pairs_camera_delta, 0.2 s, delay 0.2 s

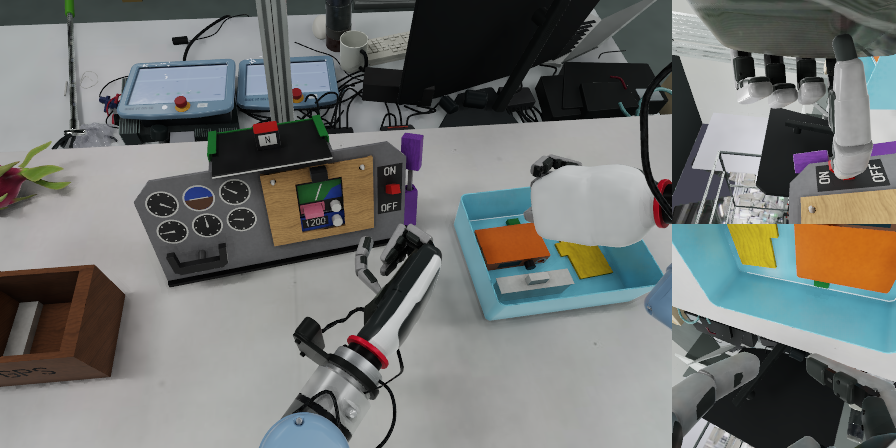R 370 -37 729, 26 -16 95, -93 23 29, 37, tips -6 78 237, -4 137 227, -24 81 150, -42 83 144, -64 89 139. L 80 28 695, -20 -60 78, 98 -18 12, 37, tips 5 84 232, 1 143 224, 19 91 151, 38 92 152, 53 88 141. Camera 794, 1 -53 -85

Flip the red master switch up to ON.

R: position x=+0 y=+0 z=+0 grip=+8 thumb thumb_x=+0 thumb_y=+0 thumb_z=+0 index index_x=+0 index_y=+0 index_z=+0 | L: position x=-3 y=+7 z=-5 rotation rx=-0.2 ry=-0.4 rz=+0.3 grip=+10 thumb thumb_x=+0 thumb_y=+1 thumb_z=+0 index index_x=+0 index_y=+0 index_z=+0 middle middle_x=+0 middle_y=+0 middle_z=+0
